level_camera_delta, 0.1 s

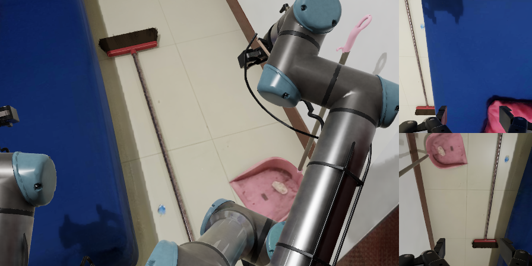R 148 705 662, -15 88 46, -95 0 -31, 77. L -439 693 466, -17 87 47, -94 -1 -33, 73. Camera 1458, 0 84 54, 100 0 0

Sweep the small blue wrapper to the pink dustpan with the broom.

R485554522499500500473 L525533558499500500476
